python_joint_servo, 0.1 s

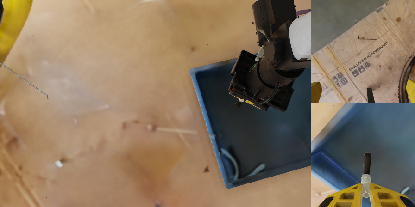R joints 7 159 71 -2 0 32, 325 -417 82, -2 0 -100, -42 -91 0, 8. L joints 13 78 99 -84 6 10, 275 503 658, 45 -1 -89, 1 -100 2, 94. Camera -9 2 1289, 25 -21 -95, -2 -98 21
right.servo_j([0.128, 2.778, 1.232, -0.043, -0.006, 0.558])
right.gripper.move(0.008)
left.servo_j([0.219, 1.357, 1.722, -1.473, 0.108, 0.180])
left.gripper.move(0.094)

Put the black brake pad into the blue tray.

right.servo_j([0.110, 2.854, 1.260, 0.005, 0.000, 0.531])
right.gripper.move(0.000)
